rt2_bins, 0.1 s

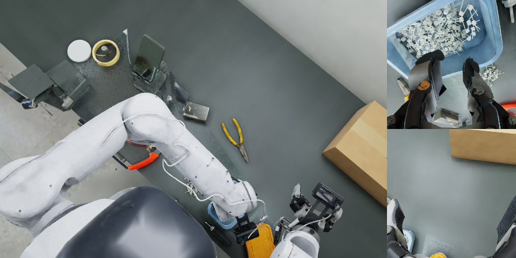R 457 -247 214, 80 11 -59, 14 -99 -1, 120. L 286 -76 66, 0 0 -100, -90 44 0, 23. Camera 195 -22 1308, 15 14 -98, 67 -74 0

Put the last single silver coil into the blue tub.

0 128 128 128 128 128 128 0 116 144 129 127 128 113 205
